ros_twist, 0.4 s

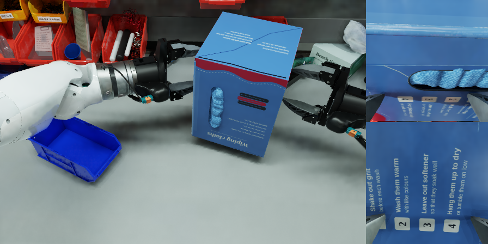R 584 -164 189, 45 89 -2, 1 1 100, 76. L 635 22 192, 39 -92 -5, -5 3 -100, 75. Camera 69 30 647, 66 4 -75, 6 -100 0

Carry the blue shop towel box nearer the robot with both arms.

right_twist: {linear: {x: -0.001, y: 0.000, z: 0.001}, angular: {x: 0.00, y: 0.00, z: 0.00}}
right_gripper: {position: 0.076}
left_twist: {linear: {x: 0.000, y: -0.001, z: -0.001}, angular: {x: 0.00, y: 0.00, z: 0.00}}
left_gripper: {position: 0.076}
